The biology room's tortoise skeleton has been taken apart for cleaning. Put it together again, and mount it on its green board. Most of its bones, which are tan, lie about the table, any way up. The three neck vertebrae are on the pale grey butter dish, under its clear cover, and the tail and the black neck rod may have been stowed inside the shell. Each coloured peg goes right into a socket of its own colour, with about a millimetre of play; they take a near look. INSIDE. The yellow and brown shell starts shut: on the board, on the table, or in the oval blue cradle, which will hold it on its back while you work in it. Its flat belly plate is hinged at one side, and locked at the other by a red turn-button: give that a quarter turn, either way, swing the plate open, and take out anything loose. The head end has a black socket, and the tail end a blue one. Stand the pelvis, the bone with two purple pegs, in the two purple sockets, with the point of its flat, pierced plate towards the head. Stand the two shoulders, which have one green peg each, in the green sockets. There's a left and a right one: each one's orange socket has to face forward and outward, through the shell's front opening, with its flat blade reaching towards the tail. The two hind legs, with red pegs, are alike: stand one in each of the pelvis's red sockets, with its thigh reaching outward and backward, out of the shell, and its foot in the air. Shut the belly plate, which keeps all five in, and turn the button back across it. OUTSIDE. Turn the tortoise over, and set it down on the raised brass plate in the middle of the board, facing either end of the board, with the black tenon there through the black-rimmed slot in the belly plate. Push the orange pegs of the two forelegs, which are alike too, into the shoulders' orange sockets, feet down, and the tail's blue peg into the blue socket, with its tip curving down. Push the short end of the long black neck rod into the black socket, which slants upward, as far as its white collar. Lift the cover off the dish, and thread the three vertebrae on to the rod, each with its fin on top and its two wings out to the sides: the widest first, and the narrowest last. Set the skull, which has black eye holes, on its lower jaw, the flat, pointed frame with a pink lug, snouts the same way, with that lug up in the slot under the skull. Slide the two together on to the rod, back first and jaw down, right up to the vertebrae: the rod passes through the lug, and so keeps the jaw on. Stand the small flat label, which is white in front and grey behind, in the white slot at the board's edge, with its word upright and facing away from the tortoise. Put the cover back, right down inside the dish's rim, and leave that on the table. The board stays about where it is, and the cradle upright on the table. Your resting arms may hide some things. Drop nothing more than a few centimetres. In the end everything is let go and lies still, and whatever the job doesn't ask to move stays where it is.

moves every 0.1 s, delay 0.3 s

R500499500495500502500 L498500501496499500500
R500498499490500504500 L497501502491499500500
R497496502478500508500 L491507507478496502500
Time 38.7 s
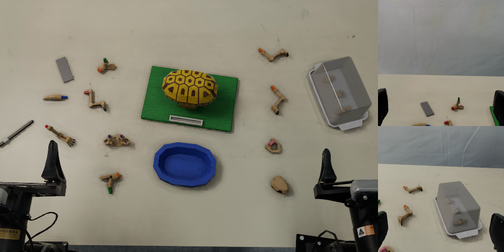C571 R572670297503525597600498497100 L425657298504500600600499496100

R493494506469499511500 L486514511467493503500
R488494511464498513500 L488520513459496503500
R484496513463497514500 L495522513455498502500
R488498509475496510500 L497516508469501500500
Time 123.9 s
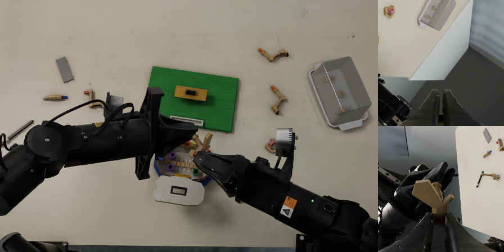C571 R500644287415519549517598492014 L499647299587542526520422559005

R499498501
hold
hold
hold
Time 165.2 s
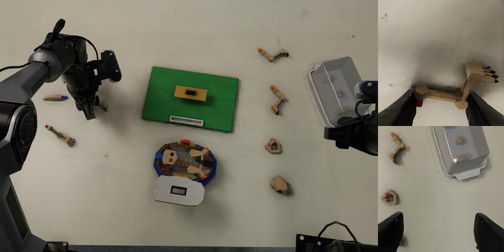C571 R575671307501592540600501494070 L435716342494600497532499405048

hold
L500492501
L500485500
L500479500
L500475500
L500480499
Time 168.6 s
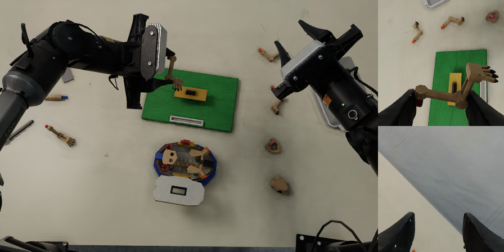C571 R541646344460525588573451547048 L488662335566572522492536407048

R445521444497463498500 L503501501
R452521459496472499500 L503501501500499499490
R455521475495480499500 L503501501
R465517491496489500500 L502501501500499499504
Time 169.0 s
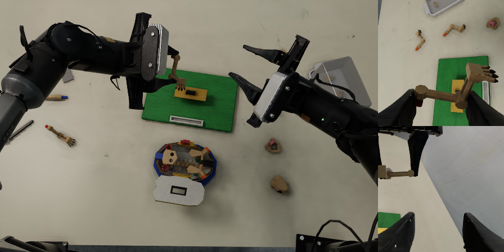C571 R516648329423522560541445572048 L490660334569569522491539408048

R473511501498495500500 L501501501
R484505504 L501502500499499499490
R492504504
R496504502 L500501500500500500504
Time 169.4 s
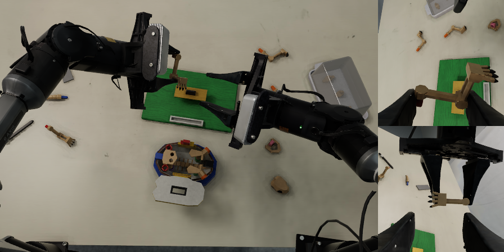C571 R502653321412525541523447581048 L490660334570568523492539408048

R497504501
R497504501 L500500500500500500490
R498503501
R499502500 L500500500500500500504
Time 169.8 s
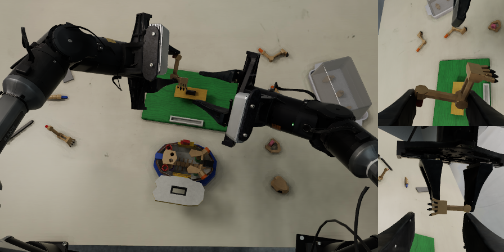C571 R500654322412524541523447581048 L491660334570568523493539408048

hold
L500500500500500500490
hold
R495502502 L500500500500500500504
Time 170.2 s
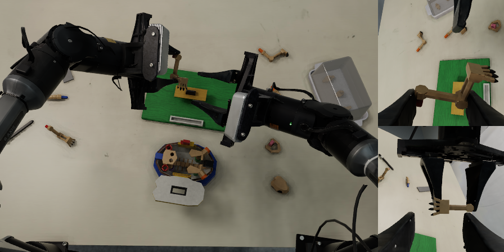C571 R499654322412525541523447582048 L491660334570568523493539408048

R489503505
R483503508 L500500500500500500490
R481503509
R482503509 L500500500500500500504
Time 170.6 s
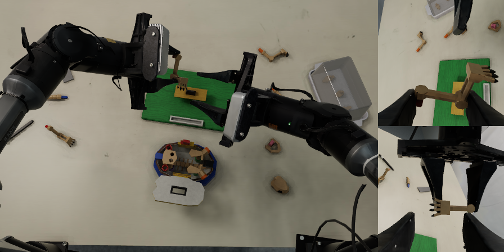C571 R499655322412525541523448582048 L491660334570568523493539408048

R483502508
R490501505 L500500500500500500490
R495500503
L500500500500500500504
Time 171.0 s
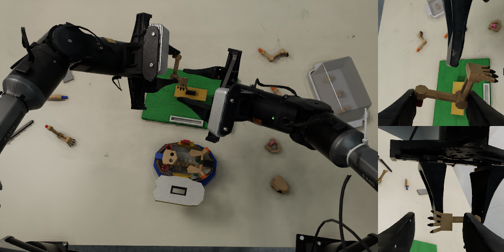C571 R492656325412525540523448582048 L491660334570568523493539408048

hold
R500499500500500500468 L500500500500500500490
R500499500500500500468
R500499500500500500481 L500500500500500500504
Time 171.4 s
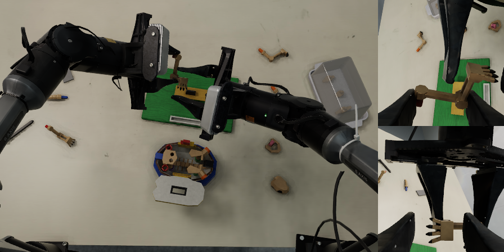C571 R490657326412525541523448582048 L491660334570568523493539408048

R500499500500499500493
R500499500500500500493 L500500500500500500490
R500499499500499500493
L500500500500500500504
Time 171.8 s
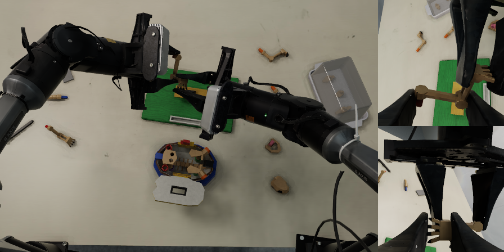C571 R490657326412525541523448582023 L491660334570568523493539408048

hold
L500500500500500500490
hold
L500500500500500500514
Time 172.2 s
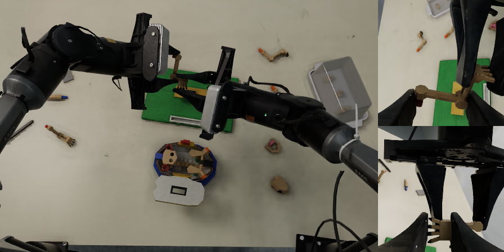C571 R490657326412526541523448582023 L491660334570568523493539408048

L500500500500500500510
L500500500500500500506
hold
hold
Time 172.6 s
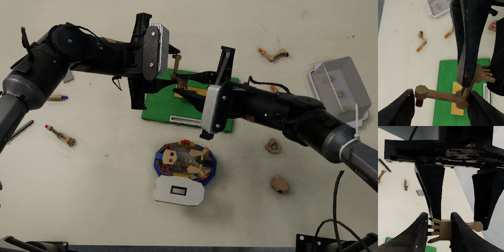C571 R490657326412526540522448582023 L491660334570568523493539408054

hold
L496496499
L492493497
L484485494
L477479492
L478481491
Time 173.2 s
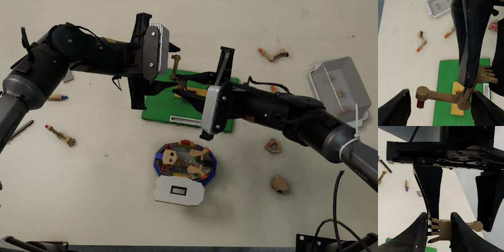C571 R490657325412526540522448582023 L491660334570568523493539408058

L482485492
L489491495
L493494497
L496496499
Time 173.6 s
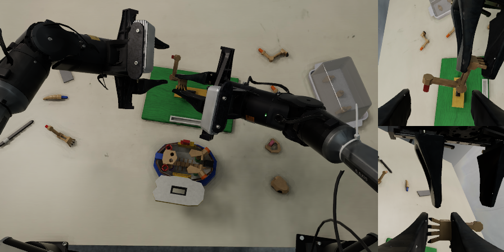C571 R490657325412526540522448582023 L486655333570567524494540408058

L496497499
L497497499
L497498499
L497498499
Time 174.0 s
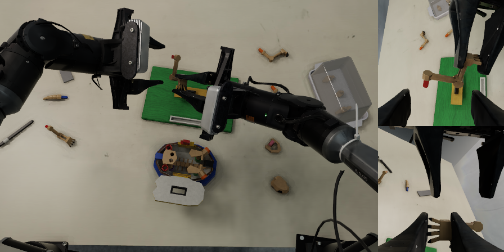C571 R490657325412526540522448582023 L484653332570567524494539408058

L498498500
hold
hold
hold
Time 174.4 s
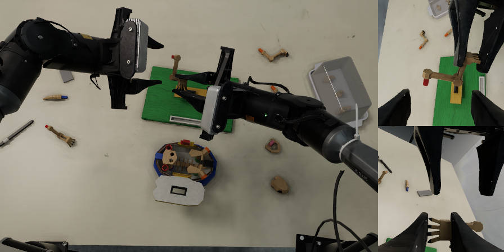C571 R490657325412526540522448582023 L483652332570567524494539408058

hold
L495502499498497501500
L489504498495493502500
L475510495489484503500
L463516492484476504500
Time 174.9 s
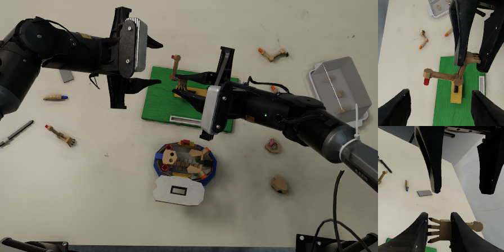C571 R490657325412526540522448582023 L483652332570567524494539408058

R496502504496503500490 L452521488480467505500
R492505507492506500490 L446523486478462505500
R483513512481514500490 L443523484479459504500
R475520515472520500490 L443522484481458504500
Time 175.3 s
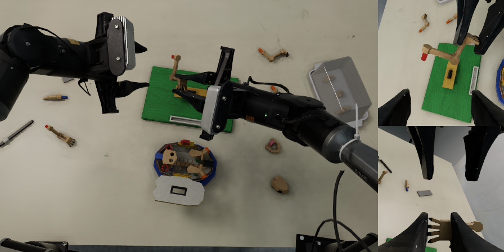C571 R490657325412525540522448582023 L475654330563573528510528404058

R470530509466525498490 L444522482483457503500
R468537502465527495490 L444521481485456503500
R468544484476521484490 L444520480488455502500
R473545474484512477490 L445519480490455502500
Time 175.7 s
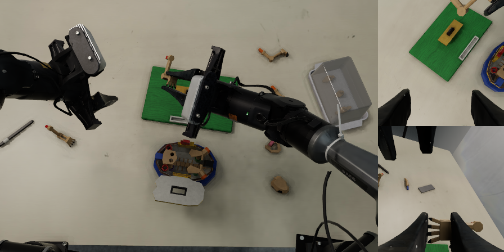C571 R484660328418534546535465587023 L457660324545583533550508414058

R481535475495507479490 L463513488494469502500
R486532466488514482490 L464513487496469502500
R488531458479525485490 L459514483497465502500
R493532445474531486490 L457514480497462501500
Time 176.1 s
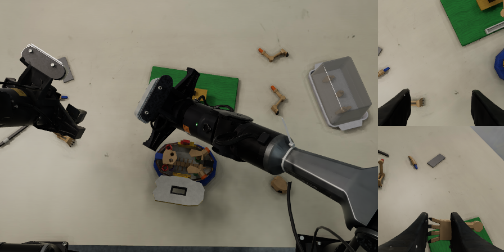C571 R474673323435558550549482585023 L440665316525590537585499447058

R499532437472532487490 L459513481498464501500
R506528442477527489490 L471509487500474501500
R508523451482521490490 L480507491501482501500
R508519469489513493490 L489505497502491501500
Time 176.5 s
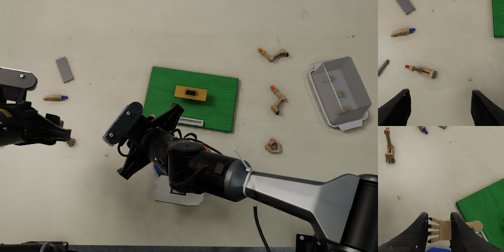C571 R469681311455575549562488577023 L429669311510592538597499477058

R507518483494508495490 L494503501502496501500
R505512494498504497490 L497502503
R504507498500502497490 L498501504
R504504499 L498501503
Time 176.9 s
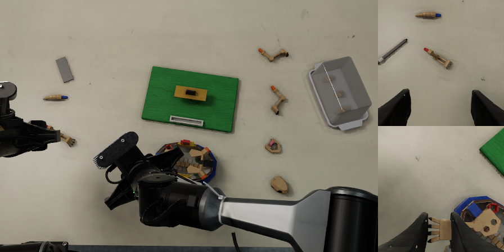C571 R470690293474589539580497560023 L422671306500592538600499502058

R504504499 L499502503
R504503500 L499502503
R504503500 L499501502
R503502500
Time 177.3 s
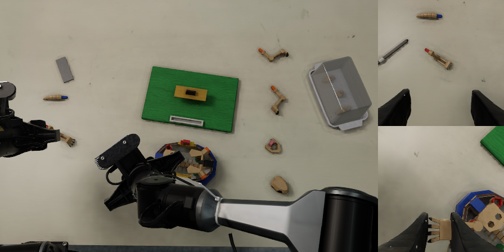C571 R471691292476589538582498558023 L421671306500592539600499503058

R502501500
hold
hold
hold
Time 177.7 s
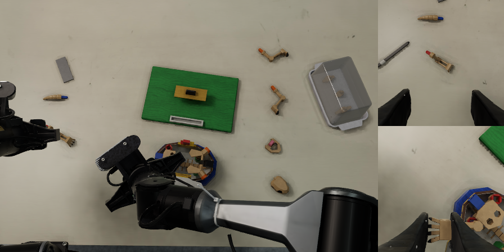C571 R472692292478590538582496558023 L421671307499592540600499503058

hold
hold
R500502500
R500503500
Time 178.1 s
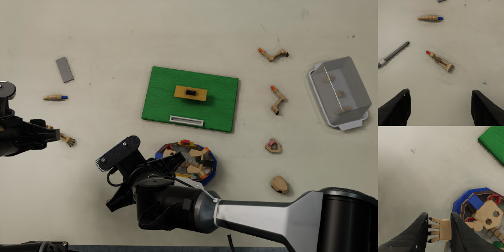C571 R472692292478590539581495558023 L421671307499592540600499503057

R500505500
R500506500
R500505500
R499503500
R498502500
R498502500
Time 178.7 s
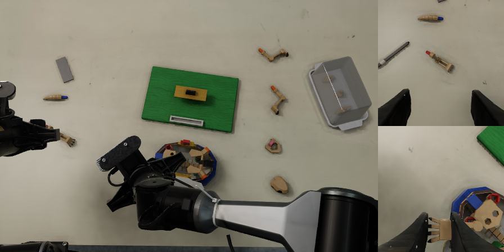C571 R472693292479590539582494557023 L421671307499592540600499503058

R498503499
R499504499
R499505500
R499506500
R499508500
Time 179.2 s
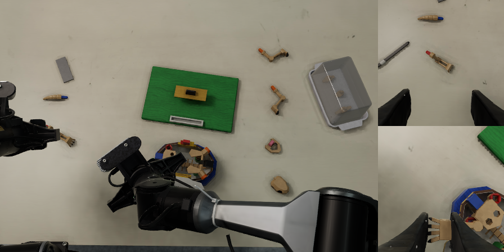C571 R472694292479590539582494557023 L421671307499592540600499503058

R499509500
R499509500
R499508500
R499505500
